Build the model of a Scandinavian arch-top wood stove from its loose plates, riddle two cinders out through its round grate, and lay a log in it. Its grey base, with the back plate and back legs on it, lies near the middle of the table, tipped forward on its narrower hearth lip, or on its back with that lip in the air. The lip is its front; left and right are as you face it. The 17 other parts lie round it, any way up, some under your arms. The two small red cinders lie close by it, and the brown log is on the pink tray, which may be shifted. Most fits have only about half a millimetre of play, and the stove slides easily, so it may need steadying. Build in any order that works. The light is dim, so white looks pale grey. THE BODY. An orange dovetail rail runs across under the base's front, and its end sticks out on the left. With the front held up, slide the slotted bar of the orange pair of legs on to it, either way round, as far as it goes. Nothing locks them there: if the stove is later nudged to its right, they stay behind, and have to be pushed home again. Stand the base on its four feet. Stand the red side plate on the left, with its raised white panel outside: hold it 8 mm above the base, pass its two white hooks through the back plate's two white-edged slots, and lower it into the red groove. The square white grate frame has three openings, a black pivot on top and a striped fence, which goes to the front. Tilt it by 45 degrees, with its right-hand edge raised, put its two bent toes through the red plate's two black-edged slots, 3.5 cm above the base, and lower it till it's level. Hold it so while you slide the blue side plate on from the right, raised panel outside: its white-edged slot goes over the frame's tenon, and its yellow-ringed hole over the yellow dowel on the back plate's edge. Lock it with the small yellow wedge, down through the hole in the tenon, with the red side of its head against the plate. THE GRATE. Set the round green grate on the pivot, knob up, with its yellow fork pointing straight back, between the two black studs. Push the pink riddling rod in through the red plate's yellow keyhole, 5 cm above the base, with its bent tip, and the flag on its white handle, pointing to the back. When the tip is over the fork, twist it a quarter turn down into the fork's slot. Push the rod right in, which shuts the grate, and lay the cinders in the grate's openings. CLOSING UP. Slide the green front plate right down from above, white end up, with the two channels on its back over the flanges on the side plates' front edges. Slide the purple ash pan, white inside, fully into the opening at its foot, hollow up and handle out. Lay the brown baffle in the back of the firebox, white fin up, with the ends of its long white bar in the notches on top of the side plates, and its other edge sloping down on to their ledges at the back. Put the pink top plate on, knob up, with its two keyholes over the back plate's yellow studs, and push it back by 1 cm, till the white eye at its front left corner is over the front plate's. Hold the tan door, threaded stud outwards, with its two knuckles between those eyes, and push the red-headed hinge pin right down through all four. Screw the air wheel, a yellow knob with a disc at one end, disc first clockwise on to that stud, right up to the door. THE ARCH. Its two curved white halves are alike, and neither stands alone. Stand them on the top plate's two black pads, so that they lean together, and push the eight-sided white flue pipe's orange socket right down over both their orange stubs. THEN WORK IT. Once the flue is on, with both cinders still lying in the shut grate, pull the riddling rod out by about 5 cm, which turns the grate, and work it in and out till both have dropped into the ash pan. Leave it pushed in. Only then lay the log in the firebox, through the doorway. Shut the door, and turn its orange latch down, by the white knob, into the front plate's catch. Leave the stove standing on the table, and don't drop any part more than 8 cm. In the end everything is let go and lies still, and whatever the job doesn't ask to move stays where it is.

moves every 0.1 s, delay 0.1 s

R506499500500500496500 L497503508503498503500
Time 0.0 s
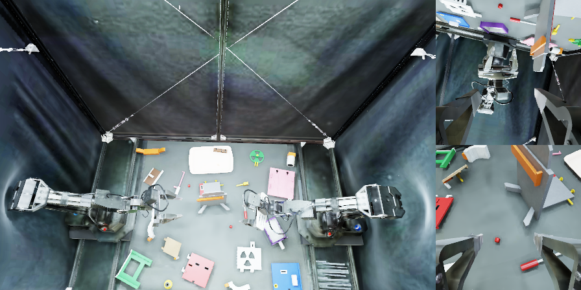C564 R530788307426567504478481404065 L473767313596527503492518598065

R512497500500500493500 L494507515505497505500
R519491501500499489500 L490512527508494509500
R522485502500499487500 L488514535510493511500
R528482503499500483500 L484518543512492516500
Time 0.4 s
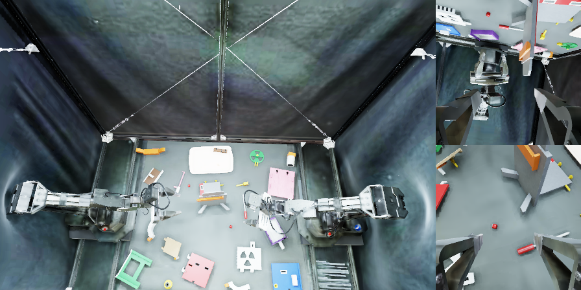C564 R537789306438578503475484404065 L469771320593536510485510598065

R533482504499500480500 L483518547513491519500
R536481504499499479500 L483516550512492521500
R537481504499499478500 L483516550510492522500
R537481503499499478500 L483516549506493523500
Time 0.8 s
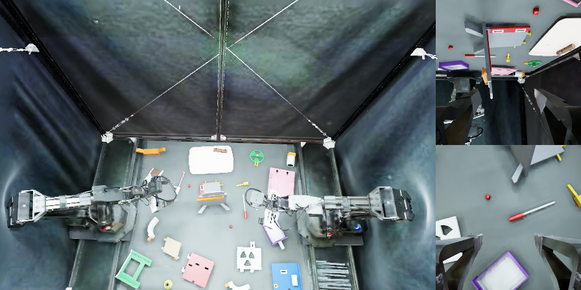C564 R549786307459591501473488405065 L462778335581554524477492597065

R537481503499499478500 L483516549504494524500
R532483503500499481500 L484516549500495524479
R527485503500499484500 L484516549499496525479
R520487504500499488500 L483516549497497524488
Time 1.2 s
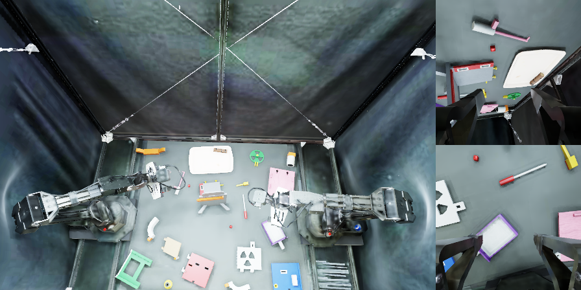C564 R564782307487599498471495404065 L454787353556577531475480595046

R516489503500500490500 L482516550495498524500
R512491503500500493500 L481516552493500524500
R508492503500500495500 L481517553491502523500
R503494503 L480517554489503522500
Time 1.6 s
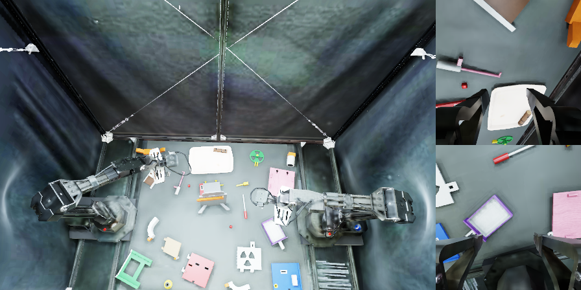C564 R570780307499600497471497404065 L447795370529593523483481597044

R500495503 L479517556488504521500
R497496502 L481515551489504516500
R497496502 L484512545490504513500
R497496502 L487508538492504509500
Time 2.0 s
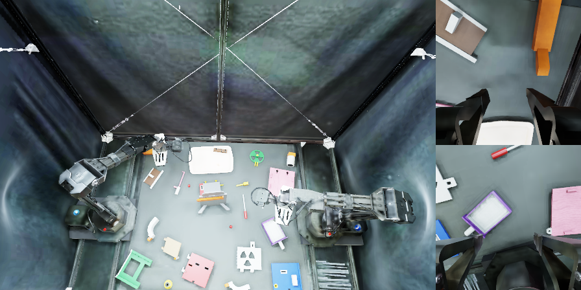C564 R570780307500600497471497404065 L440802385509599509491492599044

R497496502 L490505532493504507500
R496496502 L493502526495503504500
R496496502 L495499521497503503500
R497497502 L497495515
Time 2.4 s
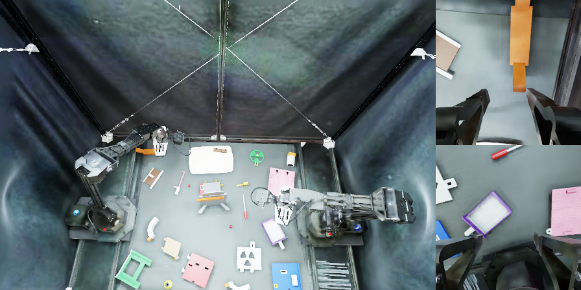C564 R570780307499600497471497404065 L436807394499600498496502600044

R498497502 L499493509
R498497502 L501491506
R499498501 L501491505
R499498501 L501491505
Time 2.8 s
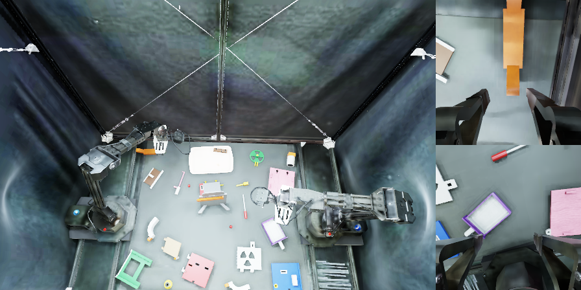C564 R570780307499600498471497404065 L436808395498600497497503600044

R499498501 L501491505
R499498501 L501492505
L501491505
R499498501 L501491505
L501493504
L501494503
L501494502
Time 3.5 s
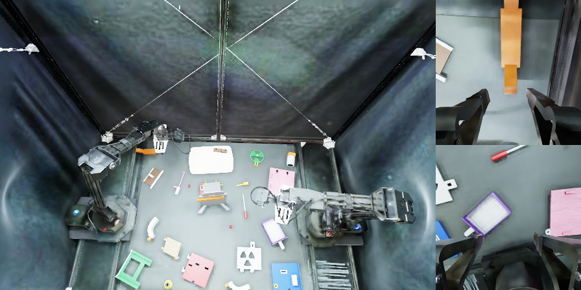C564 R570779307499600498471497404065 L436807396498600498497502600044

L501494502
L501495502
L501495502
L500495502
L500495501
L501495501
L501495501
L501495501
L501495501
L501495501
L501496501
L501496501
L501496501
L501496501
L501496501
L501496501
L501496501
L501497500
L501497500
L501497501
L501498501
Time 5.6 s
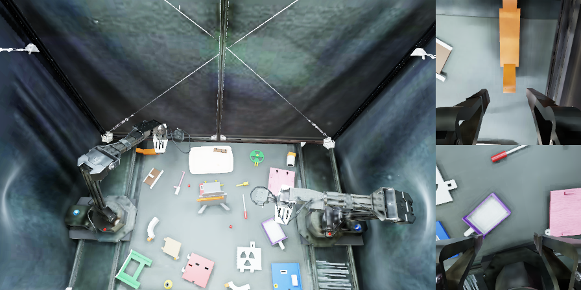C564 R570779308499600498471497404065 L436806397499600498497502600044

L500498500
L500498500
L500498500
L501498500
L500498500
L501498500
L500498500
L500498500
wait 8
L499509499
L499516497499500500500
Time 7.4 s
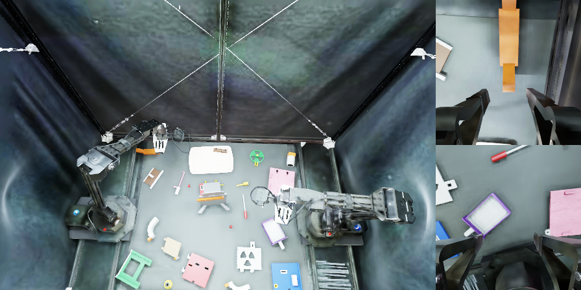C564 R570779308499600498471497404065 L436806397499600499497501600044

L498519494
L497521494497500502500
L497521495497500502500
L497517496
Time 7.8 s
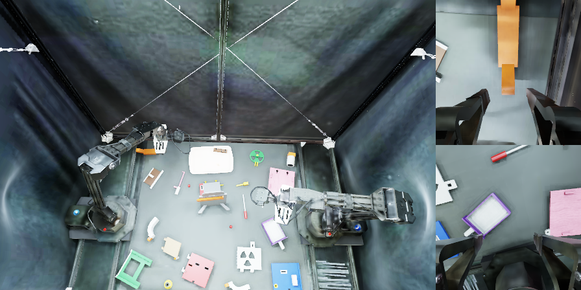C564 R570779308499600498471497404065 L436809397500600499497501600044

L497516495
L497516495
L497517495
L497515495
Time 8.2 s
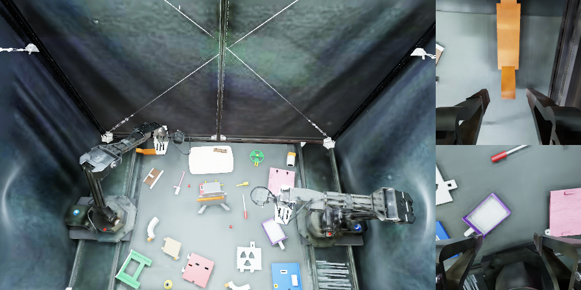C564 R570779308499600498471497404065 L436812397500600499497501600044

L497512495
L497510495
L498508497
L500506499499500501500
L500506499
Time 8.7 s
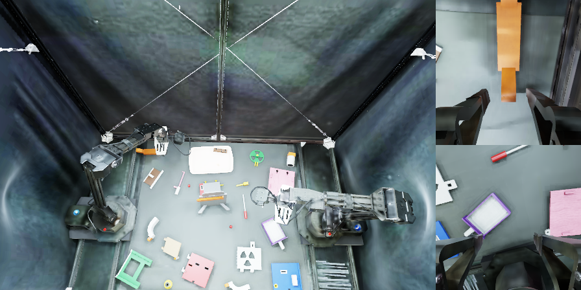C564 R570779308499600498471497404065 L436813397500600499497501600044

L500506499
L499506499
L500506499
L500504499
L499504499
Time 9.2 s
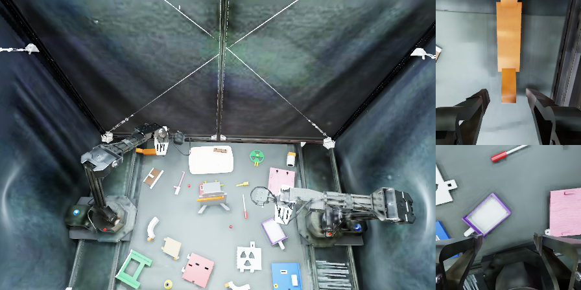C564 R570779308499600498471497404065 L436814397499600499497501600044

L499503499
L499503499
L499504499
L499503499
L499503499
L500504499
L500503499
L499503499
L499503499
L499504499
L499504499
L499503499
L499503499
L500504499
L499504499
L499503499
L500503499
L499504499
L500504499
L499504499
L500503499
L499503499
L500503499
L499503499
L500503499
L500503499
L500503499
L499503499
L499503499
L500503499
L500505499
L500506498498499500500
L500506498
L500504499
L499501500
L499499501500500500500
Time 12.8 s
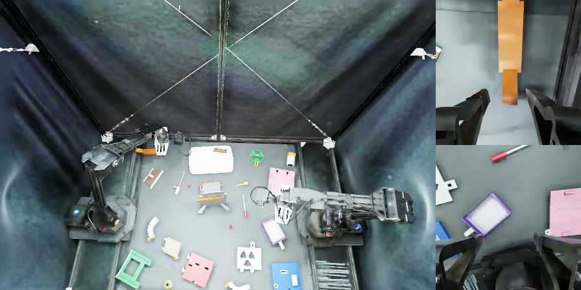C564 R570779308499600498471497404065 L436815397499600498497502600044

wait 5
L501499501501500500460
L501499500501500500460
L501499500500500500470
L501499500500500500483
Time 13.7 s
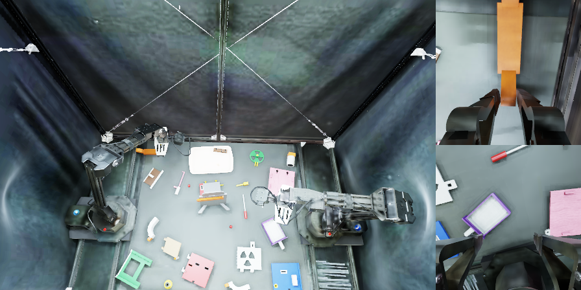C564 R570779308499600498471497404065 L436814397499600498497502600018

L501500499500500500483
L501499501501500500483
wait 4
L502500500
hold
hold
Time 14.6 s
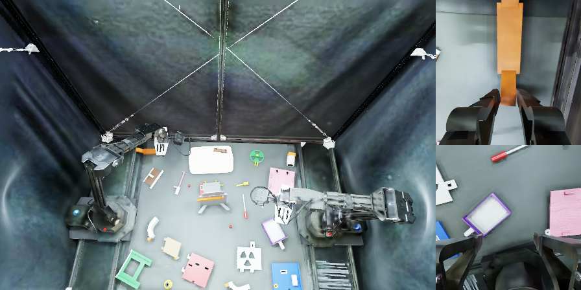C564 R570779308499600498471497404065 L435814397499600498497502600018

hold
L500492499
L500485499
L504471491500499500490
L507460484500498499490
L510469481497491497490
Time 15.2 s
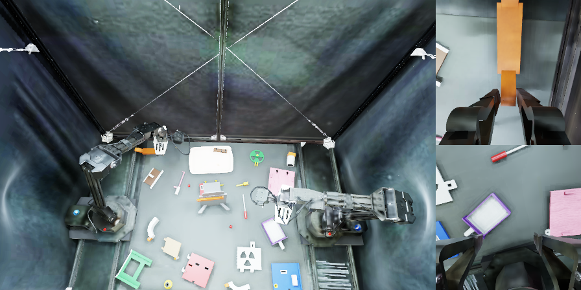C564 R570779308499600498471497404065 L435807395499600498495502600018

L510482480494483495490
L508491482492477495490
L508493482491476495490
L507495480490476495490
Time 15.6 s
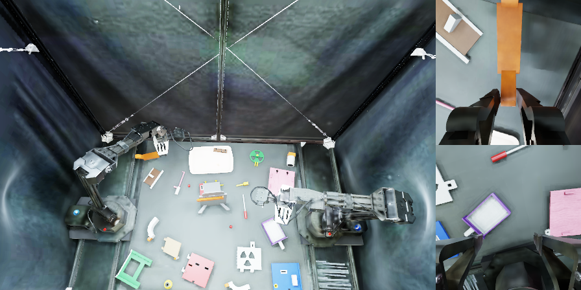C564 R570779308499600498471497404065 L438803388505600491475510596018

L507495478489476496490
L506496475488476497490
L506497473487475498490
L506497473487476498490
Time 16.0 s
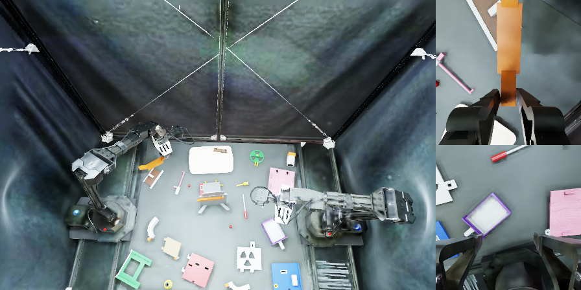C564 R570779308499600498471497404065 L442801379514597480445524580018

L506497472486476499490
L506497472486477499490
L506497471485477500490
L506497471484478501490
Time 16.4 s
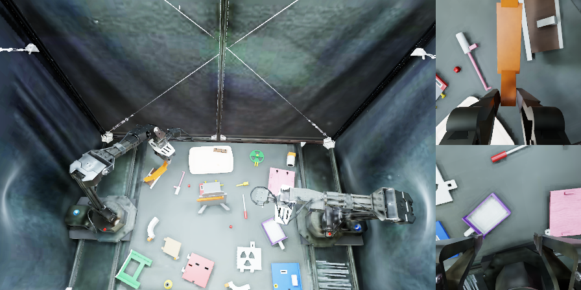C564 R570779308499600498471497404065 L445800370523593471425536555018

L506497472484478501490
L506497472483478502490
L506498472483478503490
L506498472482479504490
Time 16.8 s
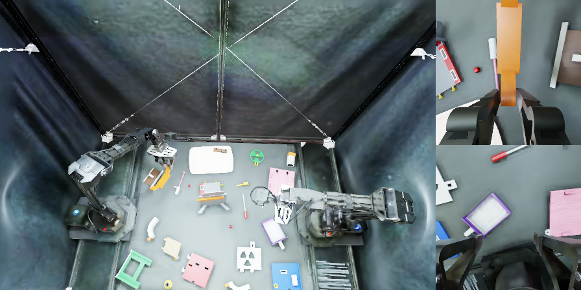C564 R570779308499600498471497404065 L448799360530587461412541525018

L507497472482480504490
L507497471481481504490
L507497471481481505490
L507497471480482506490
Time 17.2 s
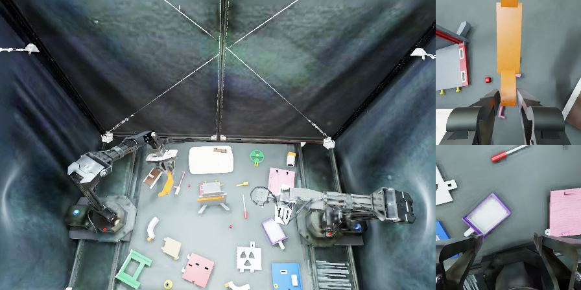C564 R570779308499600498471497404065 L451798351537580452408538492018

L507497470480483506490
L504498478486490504490
L502500486492496502490
L500501491496500500490
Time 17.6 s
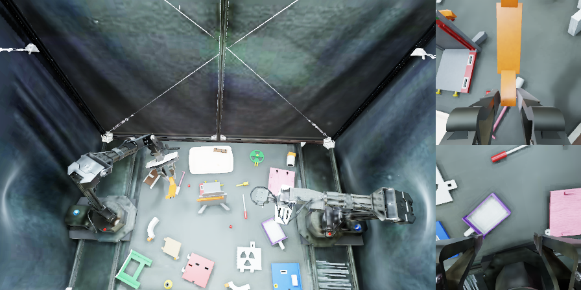C564 R570779308499600498471497404065 L453796345541574446409531473018

L499501492497500500490
L498501492497500501490
L498502493
L499501494
L499502494
L498502494
L498501493
L498501493
L499501493
L498502494
L499501493
L499501494
L501500485491495503490
L504499476484489506490
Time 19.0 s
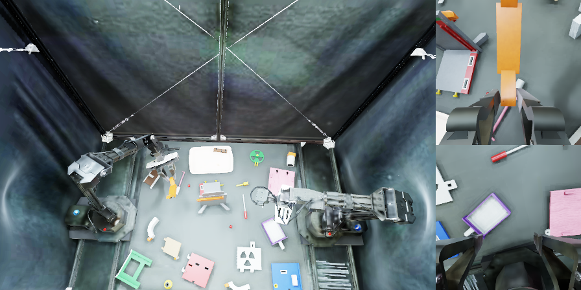C564 R570779308499600498471497404065 L453796344541573445409530471018

L507498471479486508490
L507498469477486509490
L507499468477487510490
L507500469476487511490
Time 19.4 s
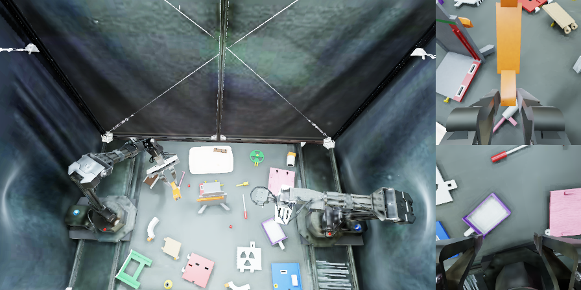C564 R570779308499600498471497404065 L457793336546563438415511448018

L506500468476488512490
L506499469475488512490
L506499469475489513490
L506499469475489514490
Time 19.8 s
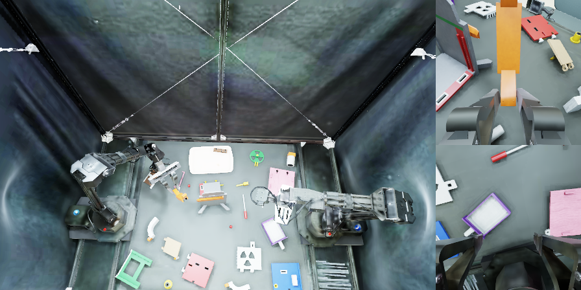C564 R570779308499600498471497404065 L460792327549553431425484435018

L506499469475490514490
L506499469476491514490
L506499469475492515490
L505498469475493516490
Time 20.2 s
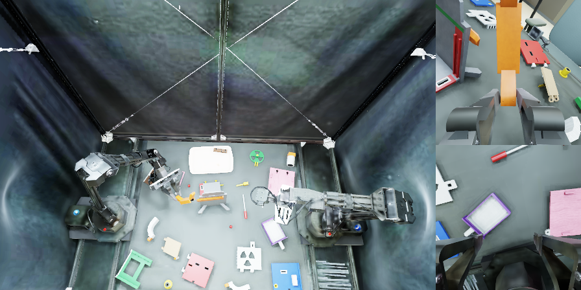C564 R570779308499600498471497404065 L464790320551543425437460434018

L505498468475493517490
L505498469475494517490
L505499468475495518490
L505498469475495518490
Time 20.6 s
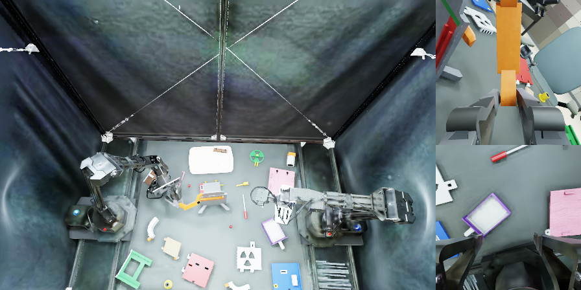C564 R570779308499600498471497404065 L468788311551531419455430445018

L504498469476496519490
L504497469476497520490
L503498471479498518490
L502499475482499515490
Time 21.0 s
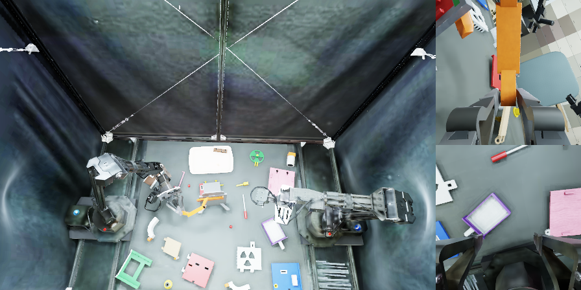C564 R570779308499600498471497404065 L471786303549521416474411462018

L501499479485499513490
L500499482486499512490
L498500485489500509490
L497501487491500508490
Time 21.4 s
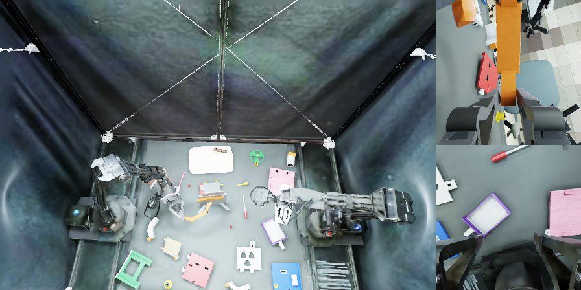C564 R570779308499600498471497404065 L473785299548517414485405473018

L496501490493500506490
L496502492494500504490
L495502493495500503490
L495502494495500503490
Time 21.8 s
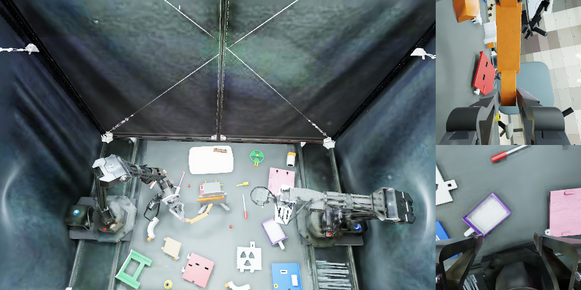C564 R570779308499600498471497404065 L474785298548515414487404476018

L495502494496501503490
L495501494496501503490
L495501494496500503490
L495501494496500503490
L495501494496501503490
L495501494496501503490
L495501494496501503490
L495501494496501502490
L495502494496500502490
R497501499501497502500 L495502494496500502490
R494501500502494505500 L495502494496501503490
R490501499503490509500 L495502494496501503490
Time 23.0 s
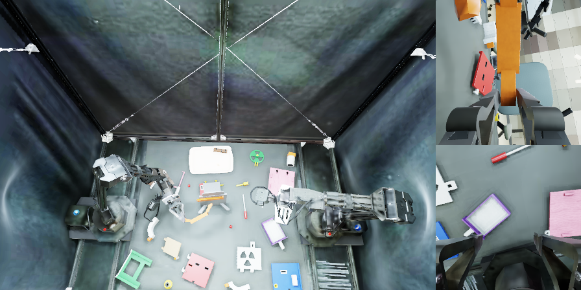C564 R569779308497600498472498404065 L474785298548515414487404476018

R488502498504487512500 L495501494497501503490
R486502497505484514500 L496502494497501503490
R483502497506482516500 L495502494497501503490
R481503496507481517500 L495502495496500502490
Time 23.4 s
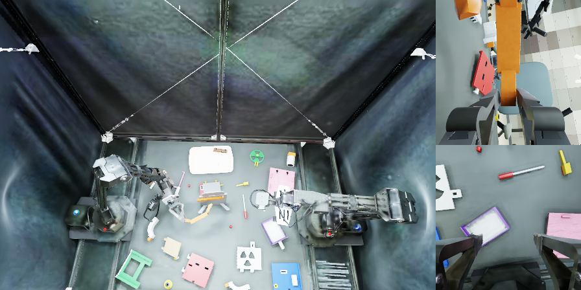C564 R563779308480598502491501400065 L473785298548515414488404476018

R480503496507481517500 L495501494496500502490
R480503496508481516500 L496502495496500502490
R479503497509481515500 L495502495496500503490
R478503496510481515500 L495501495497501503490
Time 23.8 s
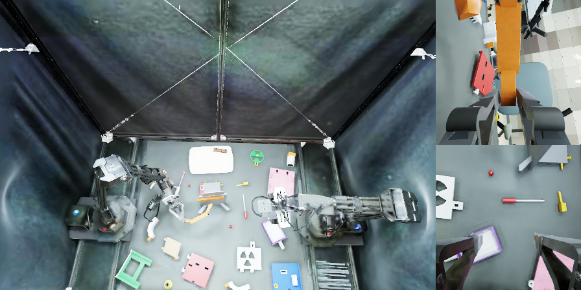C564 R556780307460591505513511401065 L474785298548515414488404476018

R477503496510480515500 L495501495497501503490
R477503496511480514500 L495501495497501502490
R477503496511481514500 L496501495497500502490
R477504495512482513500 L496501495497500502490
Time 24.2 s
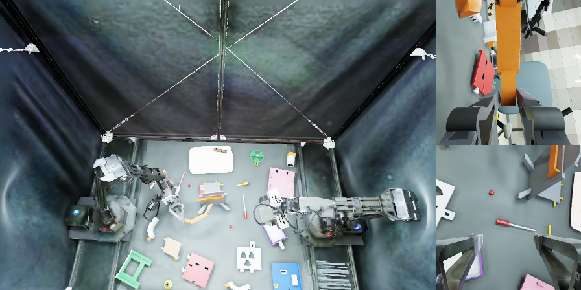C564 R548780307443582506532529410065 L473785297548515413488404477018

R476505495513482513500 L496501495497500502490
R476505495513482512490 L496501495497500502490
R475505494514482511490 L496501495497500502490
R475505495514483511494 L496501495497500502490
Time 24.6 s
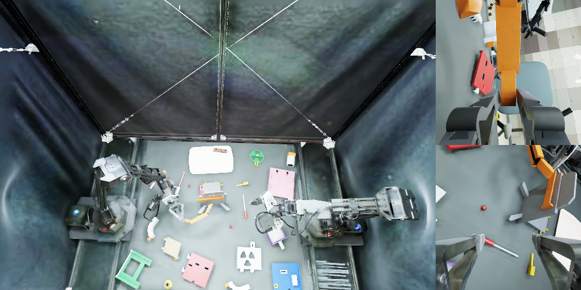C564 R540781307430571505545549425056 L473785298548515414488404476018

R474505495515483512500 L496501495497500502490
R474506495515483512500 L496501495497500502490
R474505496515484512500 L495501495497501502490
R474505497516485511500 L496501495497501502490
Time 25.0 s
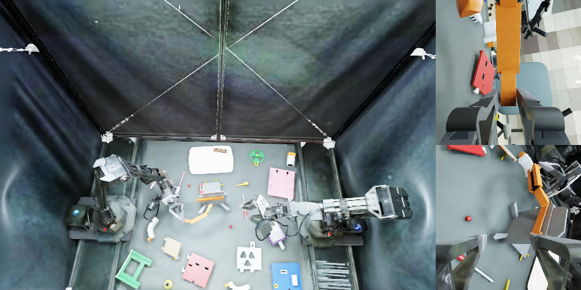C564 R531783305420560502550567445055 L473785297548515414488403477018

R474505498516486512500 L497501496497500501490
R474504499515488513500 L497501497
R473504500515488513500 L498501498
R473504498516488514500 L498501498
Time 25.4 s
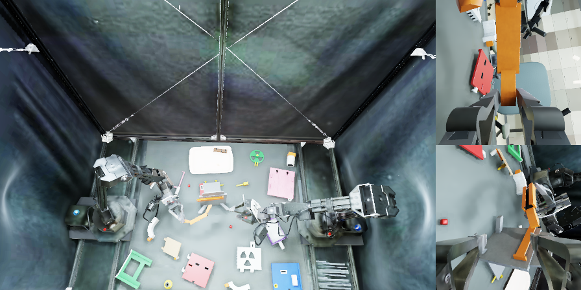C564 R521785305412547497546585475055 L473785297548514413489403478018

R471500498516489515500 L498500497
R470499499515490516500 L498500498
R470499499515490517500 L498500498
R475498500513492516500 L498501498
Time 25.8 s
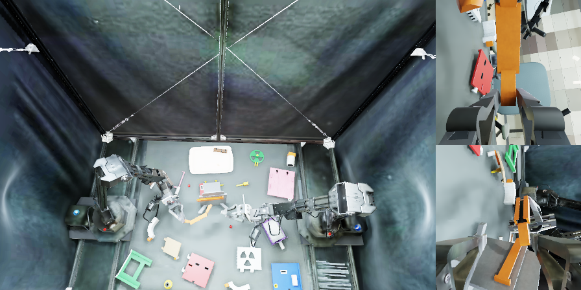C564 R511787305406534493534594497055 L473785297548514414489403478018

R479497500511494514500 L498500498
R483497500508496511500 L498501498
R487498500507497509500 L498501498
R490496501505498508500 L498500498
